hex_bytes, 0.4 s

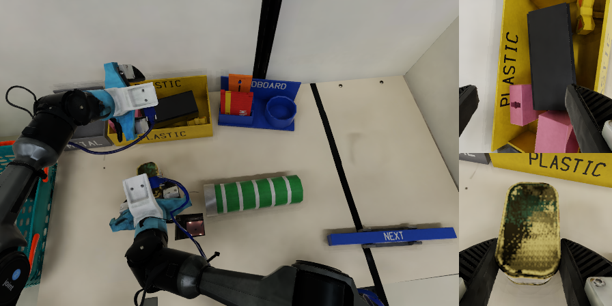R -171 633 186, -24 69 68, 95 0 33, 51. L -200 561 402, 26 74 62, 19 59 -78, 81. Camera 706, 2 91 42, 100 -2 0

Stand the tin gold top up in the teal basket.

7FD8027FB7FD80780AE188008008008008008001CB
